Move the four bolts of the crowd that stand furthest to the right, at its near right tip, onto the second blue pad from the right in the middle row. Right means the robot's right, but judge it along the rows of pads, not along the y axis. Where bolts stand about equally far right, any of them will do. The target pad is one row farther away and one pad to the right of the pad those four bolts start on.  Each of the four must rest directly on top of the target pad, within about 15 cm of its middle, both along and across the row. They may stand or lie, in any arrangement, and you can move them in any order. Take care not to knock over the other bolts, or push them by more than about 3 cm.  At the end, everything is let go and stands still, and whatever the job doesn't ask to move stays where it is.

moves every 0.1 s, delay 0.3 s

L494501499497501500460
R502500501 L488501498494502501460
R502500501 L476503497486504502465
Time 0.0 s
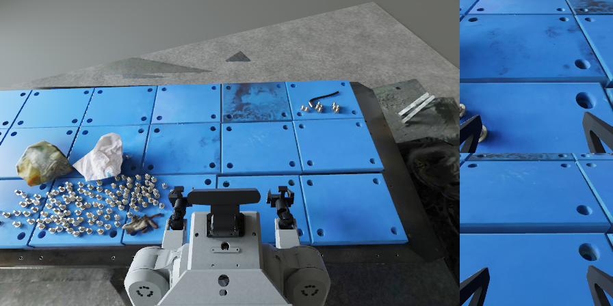C558 R556803384499540592600500501089e552788225 L432799383499537593600500501089e437788224

L468501496479506503486
L465498499477507504500
L467496502477507505500
L469500502478507504500
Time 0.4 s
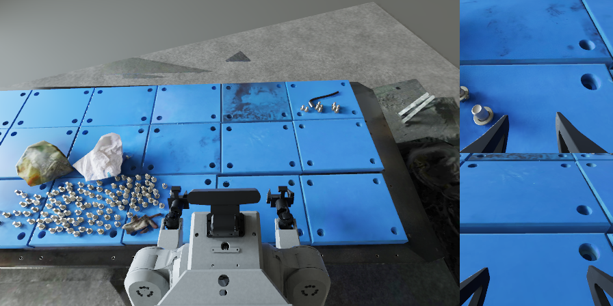C558 R556803384499540592600500501089e552788225 L425804379504557582600498497039e429788227

L467508497472509504500e292406561
L460517494469508506500e296395566
L453521495468508507500e306391572
L455525496469507507500e322392572
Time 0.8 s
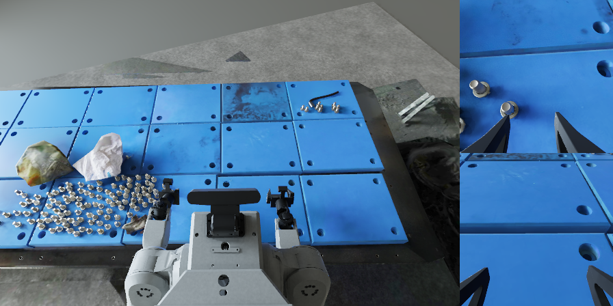C558 R556803384499540592600500501089e552788225 L420800381509566575600497491039e409787235

L457526497471505508500e337394572
L457525498474504508500e352396571
L458525498476503508500e366398568
L459522497479502508500e384407560
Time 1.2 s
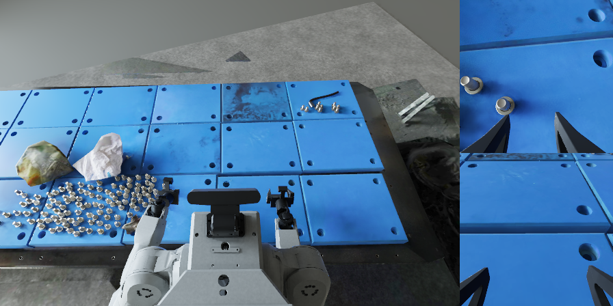C558 R556803384499540592600500501089e552788225 L419803381513572568599495487039e390780239

L460519496481500508500e402417552
L462515496484499508500e420428544
L465511497487499508500e436439537
L470507498490499507500e452451528
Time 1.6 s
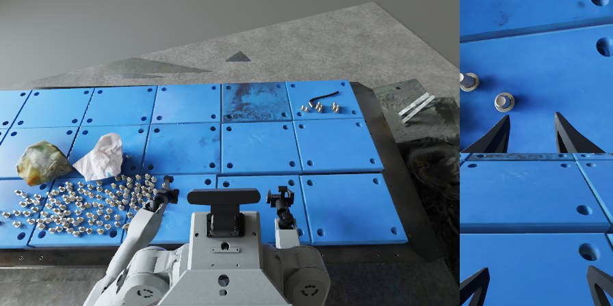C558 R556803384499540592600500501089e552788225 L418806382515578561598495483039e372770247

L476503499493499506500e467465520
L484499502497500504500e481479512
L492497503
L499499502
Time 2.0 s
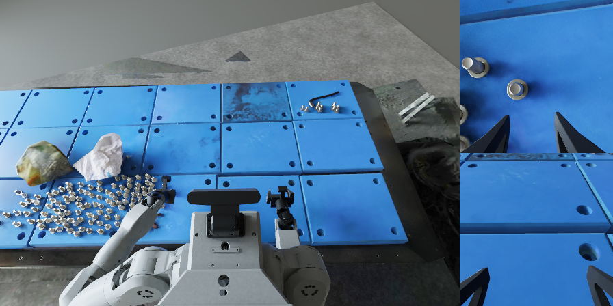C558 R556803384499540592600500501089e552788225 L411810380510585551599498485039e359759254

hold
hold
L499499501
L499499501
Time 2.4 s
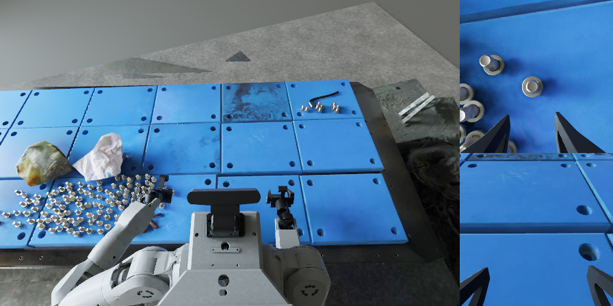C558 R556803384499540592600500501089e552788225 L409809380508585551599499485039e355755256

L500505506
L501512511
L501520517e496497522
L502523521e495497527
L498517519
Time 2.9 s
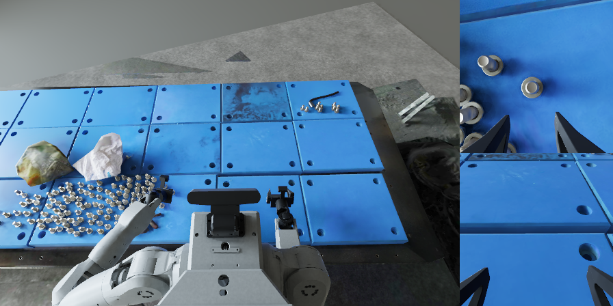C558 R556803384499540592600500501089e552788225 L409812382508586551599500484039e355756258

L494508520
L498504515502499501494e496494516
L503505508501500500494e493491515
L500503501500501500489
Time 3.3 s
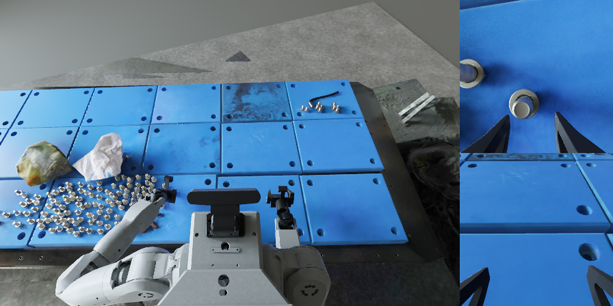C558 R556803384499540592600500501089e552788225 L409821388507586551599500485039e355756265

L493494507501499501489
L496497502500499501489
L500500500500500500489
L500492500500500500490
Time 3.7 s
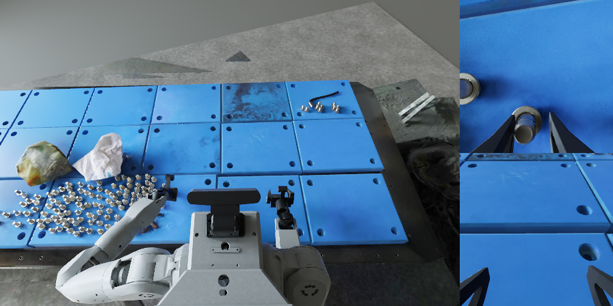C558 R556803384499540592600500501089e552788225 L411823390509585552599499484024e354755268

L500484499500500500492
L500470498499500500495e485478507
L499455501501501501495e480468510
L496466504502501502504
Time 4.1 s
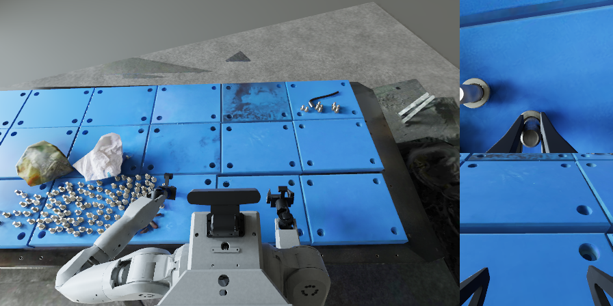C558 R556803384499540592600500501089e552788225 L411821389509586551599498485015e352753269

L495482507
L501498501
L503503497
L502501499
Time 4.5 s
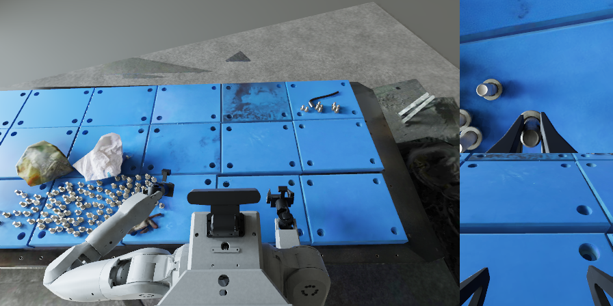C558 R556803384499540592600500501089e552788225 L409807391508585553599501485015e348746271

hold
hold
hold
hold
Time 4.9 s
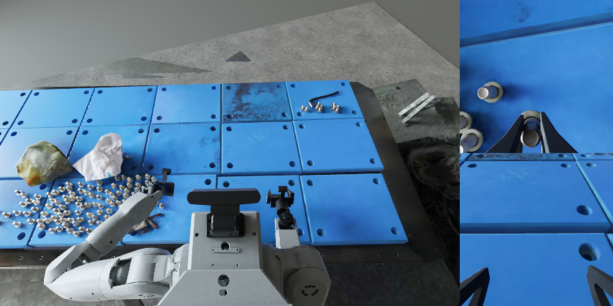C558 R556803384499540592600500501089e552788225 L411809390508585552599500484015e348746271

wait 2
L503494502
L506488504
L523487514e508510521
L541486524501502499500e518523534
L560486539502503499500e534539549
L574489548502504499500e547548560
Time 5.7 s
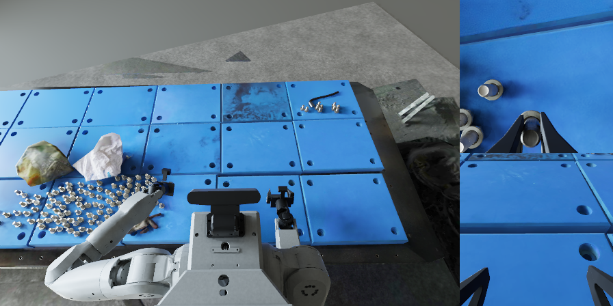C558 R556803384499540592600500501089e552788225 L411808390507586550599500485015e350749274

L586491554502505499500e557550569
L595491560501506499500e566547578
L604490564502507499500e572541585
L612488568502508499500e578534591
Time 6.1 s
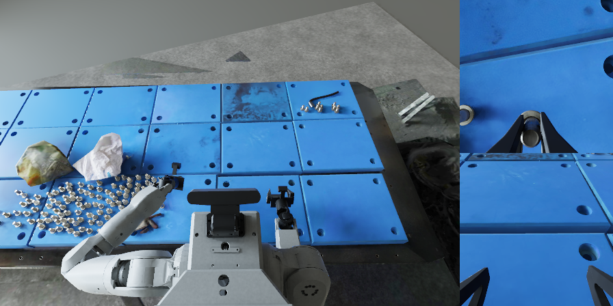C558 R556803384499540592600500501089e552788225 L427807399509586550598500483015e358757285

L617487572502509499500e583525595
L621487573502510500500e586516597
L624486575502510500500e590507599
L626485575502511500500e593498598
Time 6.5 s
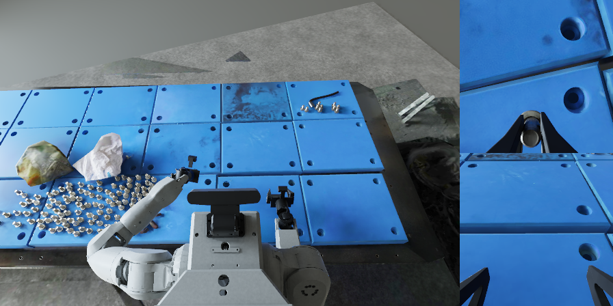C558 R556803384499540592600500501089e552788225 L448808411512586549598498478015e372767301

L628485575502511501500e596489596
L628485575503511501500e598480594
L627485574503510501500e601471590
L626485573503509501500e604463585
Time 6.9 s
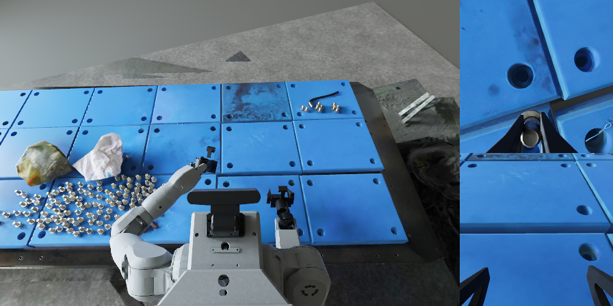C558 R556803384499540592600500501089e552788225 L472809427516586548596498472015e390769321

L620491569503508501500e603458577
L613497566503507501500e604455568
L596505558503506501500e593457556
L581512548503505501500e584461544
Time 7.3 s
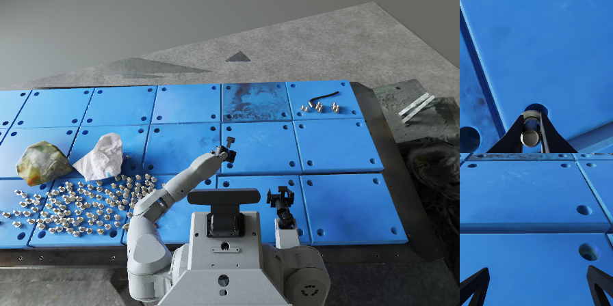C558 R556803384499540592600500501089e552788225 L498809442519586547594498465015e411765340

L559517536502504501500e565469531
L539518525502503501500e548478519
L518513515e527487510
L505510506
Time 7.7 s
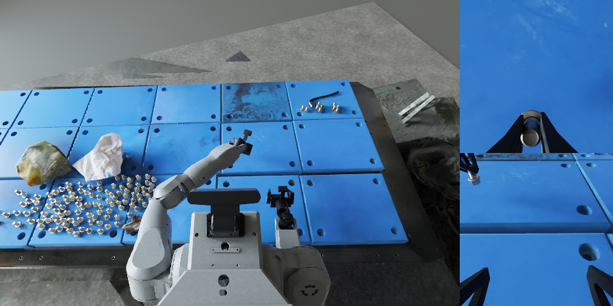C558 R556803384499540592600500501089e552788225 L521814455522586546592498460015e430757352

L495509505
L494508505
L499504502
L500503501e498494504
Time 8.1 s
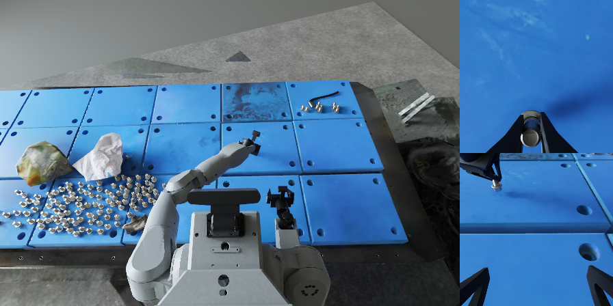C558 R556803384499540592600500501089e552788225 L526821458522586546591499459015e440753356

L500502501501500500526e498492505
L499499502501500500526
L499499502500500500517
hold
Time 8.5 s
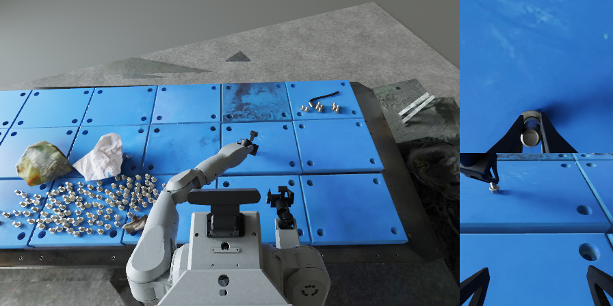C558 R556803384499540592600500501089e552788225 L525822459521586547591500459023e440753356

hold
hold
hold
L500494500
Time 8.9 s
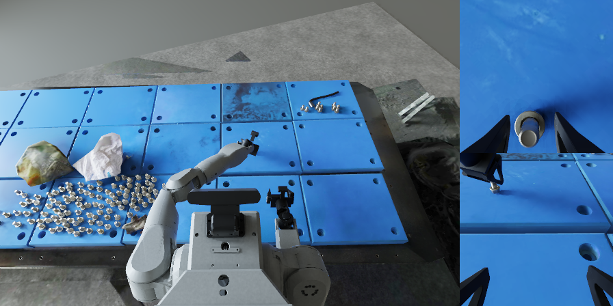C558 R556803384499540592600500501089e552788225 L526822459522585547591500459039e440752357

L500487500
L497471500
L496457500
L481459496
L468467490e453490502
L447486479e434494494
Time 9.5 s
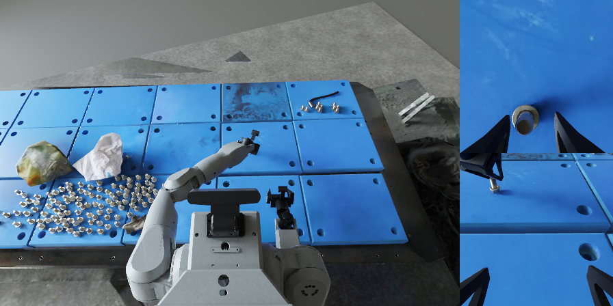C558 R556803384499540592600500501089e552788225 L526814457522586546591498459039e435750357

L431497475
L421503469e419499476
L417507462e415496470
L414506458e412492465
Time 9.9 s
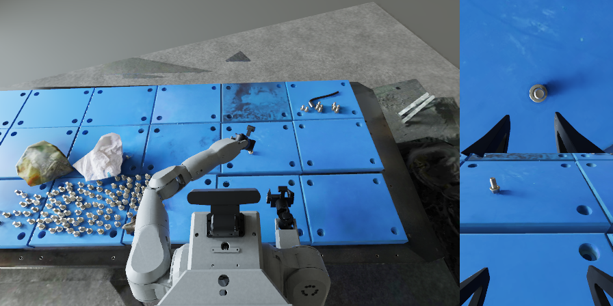C558 R556803384499540592600500501089e552788225 L514801452524585548591499458039e418747357

L409504455e410488459
L403503452e408483452
L396504449e405479445
L391505445e405474437
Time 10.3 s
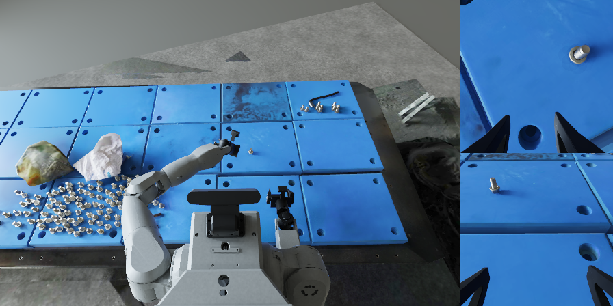C558 R556803384499540592600500501089e552788225 L493803443523585548591499458039e396746349

L387504441e405470430
L383504438e406465423
L378503435e408460416
L373503433e410455409
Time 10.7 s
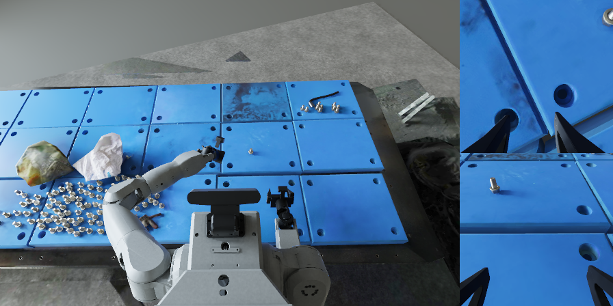C558 R556803384499540592600500501089e552788225 L472803433522585548591499459039e377742338

L369503430e414450403
L364503427e418445397
L361503424e423439392
L360503423e430436391
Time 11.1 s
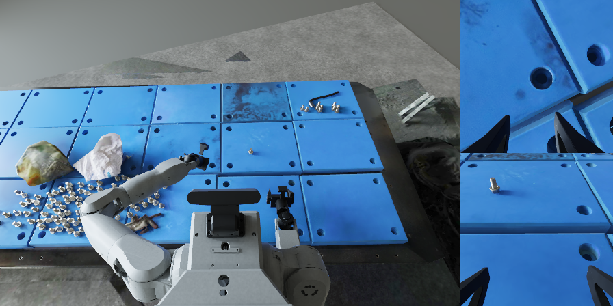C558 R556803384499540592600500501089e552788225 L451804423523585548591499459039e361736324

L360503422e437433391
L369504427e447436399
L378505431e456439408
L394507441e466448423
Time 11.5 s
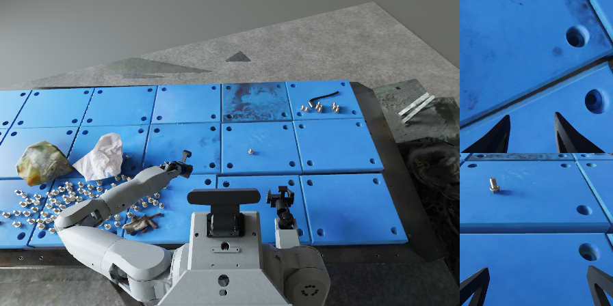C558 R556803384499540592600500501089e552788225 L428805412523584549591499460039e348727308

L410510451e475457438
L435513466e485472458
L460515481e493488479
L486513494
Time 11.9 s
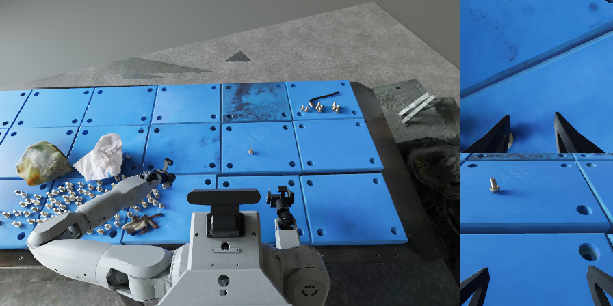C558 R556803384499540592600500501089e552788225 L405807400523584549591499459039e339718292

L506509502
L510503502
L504501501
hold
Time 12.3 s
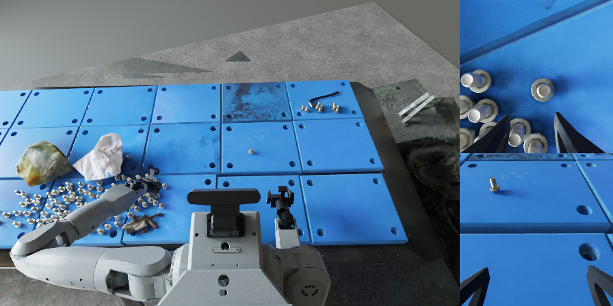C558 R556803384499540592600500501089e552788225 L394813394521586547592500460039e337714284

hold
hold
L501505503
L501510505
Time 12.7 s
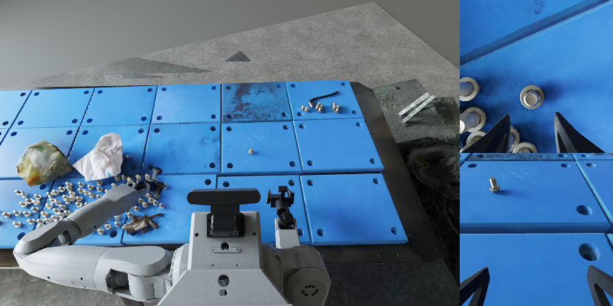C558 R556803384499540592600500501089e552788225 L396814394522586547591499460039e337715286

L503515508
L506518509
L507516508
L506514506
L504511503500500500494
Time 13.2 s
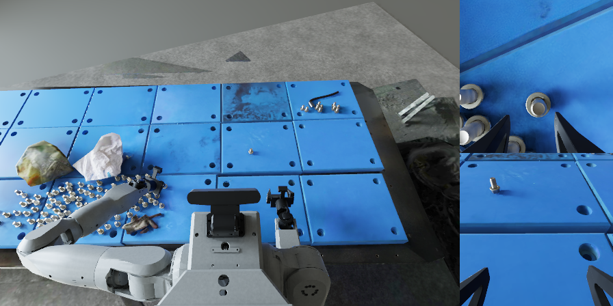C558 R556803384499540592600500501089e552788225 L395816398521585549592500460039e338717288

L502508502500500500494
L502505500500500500489
L500503499500500500489
L500502499499500500489
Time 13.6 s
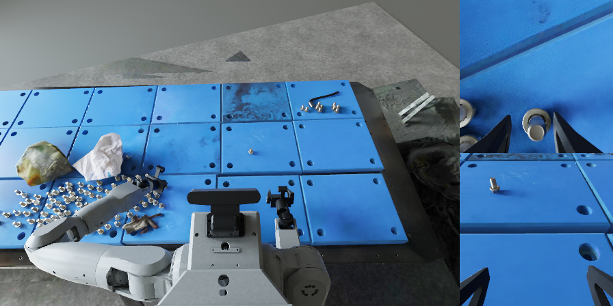C558 R556803384499540592600500501089e552788225 L397820400522585549591500460033e339720290

L500502499499500501489
L500494499500500501490
L500485499500500500493
L499469499499500500495
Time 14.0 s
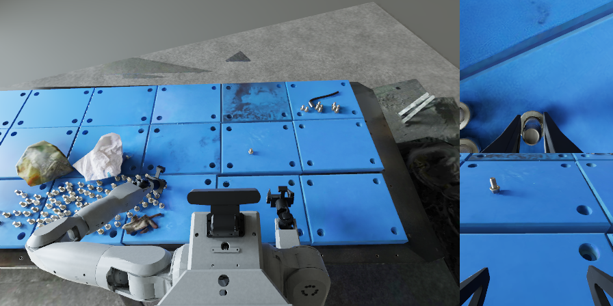C558 R556803384499540592600500501089e552788225 L397820401522584549591500460015e339720290

L498457500500500500495
L497464505502499500504
L496481507
L498497501
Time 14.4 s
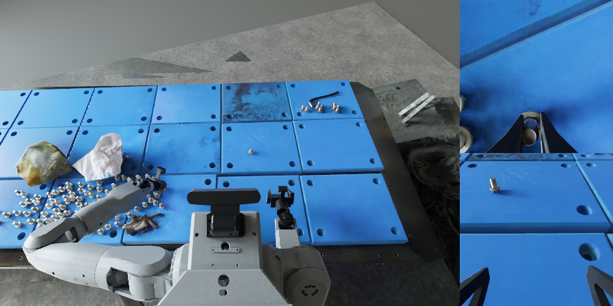C558 R556803384499540592600500501089e552788225 L398815396522587545591498459015e339718289

L502501499
L502501499
hold
hold
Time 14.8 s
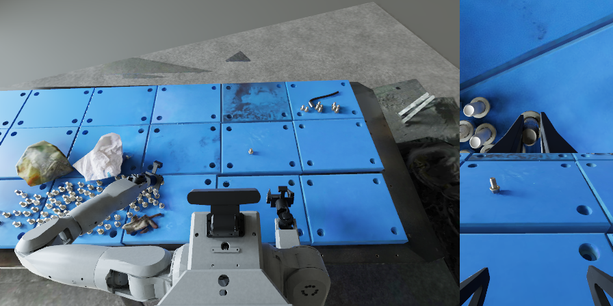C558 R556803384499540592600500501089e552788225 L397808400522585548591500460015e337715287

L500498501
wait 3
L503495502
L506489504
L523487512
L541488519
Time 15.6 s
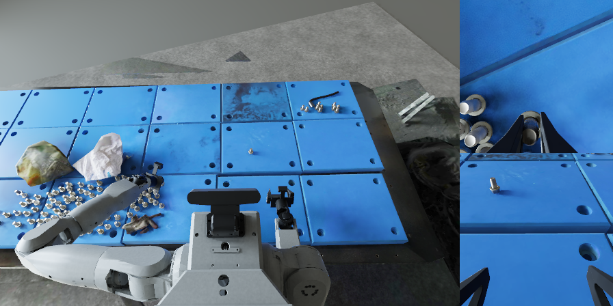C558 R556803384499540592600500501089e552788225 L397808399522585548592499460015e338716288

L562491530
L574494534501503498500
L577498535
L578499536e538541552
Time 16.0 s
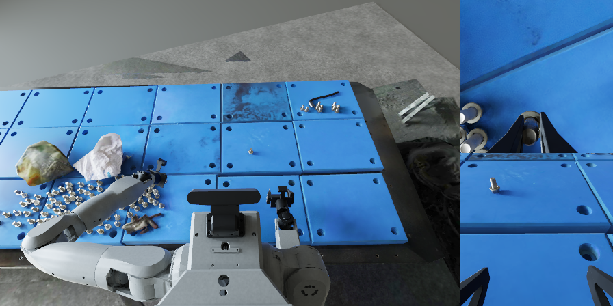C558 R556803384499540592600500501089e552788225 L408805405520586547592500461015e341720295

L578498539e544540554
L583498540e550538557
L589501540e557535560
L595499543e565531564
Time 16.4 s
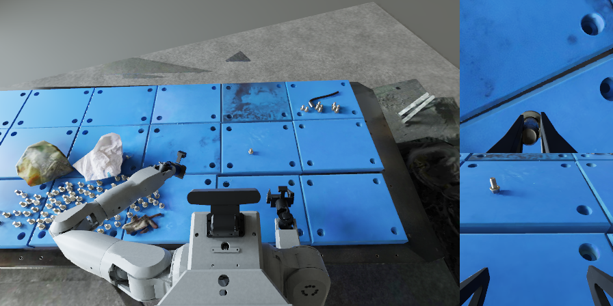C558 R556803384499540592600500501089e552788225 L431804417521585548592500460015e351732311

L599496547e572527566
L603495550e579522567
L608495551e587518568
L613495553e595513568
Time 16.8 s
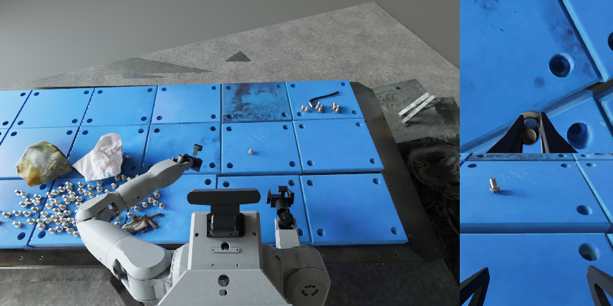C558 R556803384499540592600500501089e552788225 L452806427521586547592499460015e365741326

L618496554e603508567
L623496556e612503566
L621501555e615500561
L620506554e619497555
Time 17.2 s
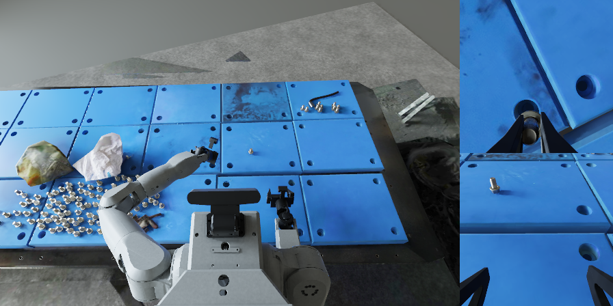C558 R556803384499540592600500501089e552788225 L473806439522586547591499460015e382745340

L608515547e612496546
L596522541e604496538
L578524533e587496528
L561527524e571497520
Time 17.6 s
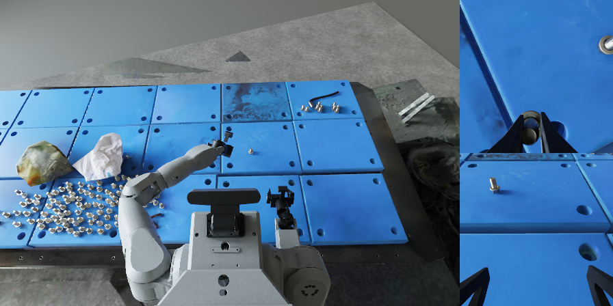C558 R556803384499540592600500501089e552788225 L493808450521586547592500460015e402747352

L542524515e551498512
L525518508e531499506
L510509504
L497506504
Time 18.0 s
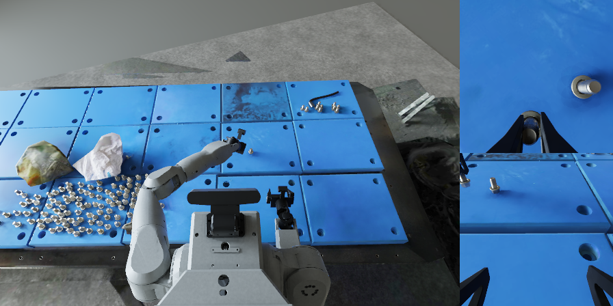C558 R556803384499540592600500501089e552788225 L511817458521586547591499460015e420746358

L495504505
L496504502
L498503501500500500527
L499503501500500500527
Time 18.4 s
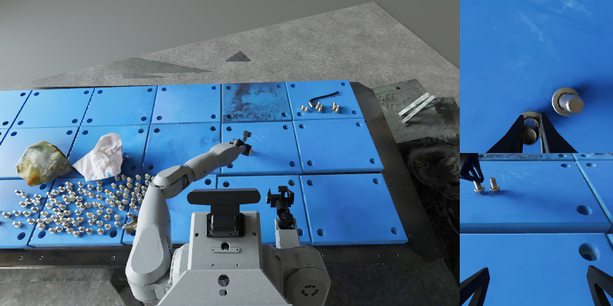C558 R556803384499540592600500501089e552788225 L514820458522585547591499459015e427747359

L499502501500500500517e500495503
Le499494503
hold
L500498502
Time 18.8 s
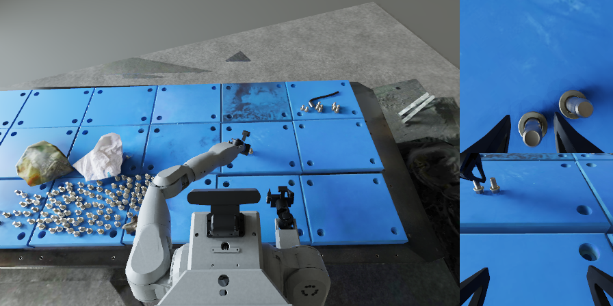C558 R556803384499540592600500501089e552788225 L513821459522585547592499460039e427746359

hold
hold
hold
hold
